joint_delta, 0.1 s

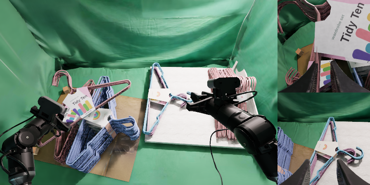R joints 29 71 -85 -6 51 22, 317 -146 395, 77 33 -55, 22 -94 -26, 32. L joints 19 62 -67 -24 50 64, 310 354 319, 81 -8 -59, -37 -84 -40, 15. Camera 2 3 910, 54 8 -84, 3 -100 -8

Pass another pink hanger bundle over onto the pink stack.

R512535512415485578499 L540522508503474444485
